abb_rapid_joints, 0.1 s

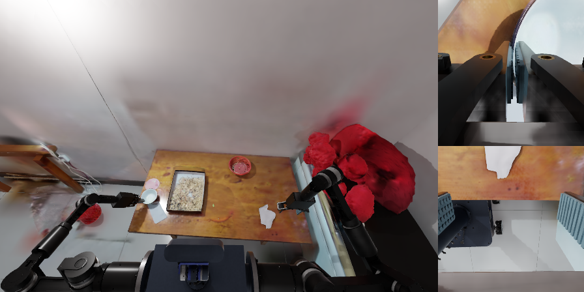R joints 31 4 -112 105 115 33, 294 -435 323, 4 3 -100, -5 -100 -3, 84. L joints 23 -1 -91 59 -50 157, 459 469 45, 33 -40 -86, 55 -66 52, 2. Camera -46 -56 1266, 64 -1 -77, 1 -100 2
T_ROB_R: MoveAbsJ [30.9,3.7,-112.2,104.8,115.1,32.6], vmax, fine, tool0;
T_ROB_R: g_MoveTo 84.4;
T_ROB_L: MoveAbsJ [23.5,-0.9,-91.3,59.0,-49.9,156.7], vmax, fine, tool0;
T_ROB_L: g_MoveTo 2.1;

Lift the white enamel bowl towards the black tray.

T_ROB_L: MoveAbsJ [18.4,-3.4,-94.0,61.1,-54.1,153.0], vmax, fine, tool0;
T_ROB_L: g_MoveTo 0.0;
